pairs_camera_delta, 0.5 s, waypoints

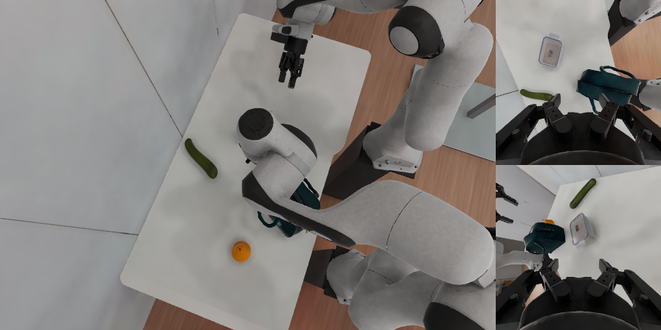R 136 -291 1148, -20 89 41, -27 -45 85, 85. L 45 -12 944, 9 21 97, 79 58 -20, 80. Camera 1171, 0 -28 -96

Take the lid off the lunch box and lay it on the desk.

R: position x=-26 y=+3 z=+52 rotation rx=-1.7 ry=-41.1 rz=-4.6 | L: position x=+9 y=-128 z=+119 rotation rx=+5.0 ry=+7.6 rz=+10.6
